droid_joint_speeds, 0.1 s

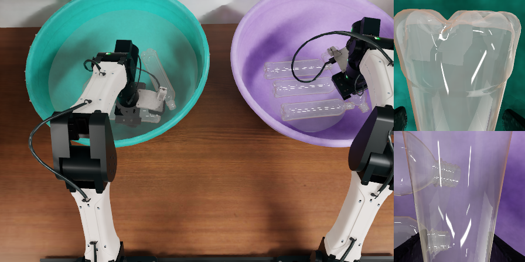R joints -12 131 112 -60 16 -33, 471 -392 75, 12 -31 -94, 32 -89 33, 50. L joints -3 129 100 -62 -1 90, 427 226 33, -1 1 -100, -100 7 1, 77. Camera 19 34 900, 37 1 -93, -1 -100 -2

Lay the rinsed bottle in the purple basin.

[0.00, 0.02, 0.03, -0.05, 0.01, 0.02, 0.32, 0.00, 0.00, 0.00, 0.00, 0.00, 0.00, 0.61]
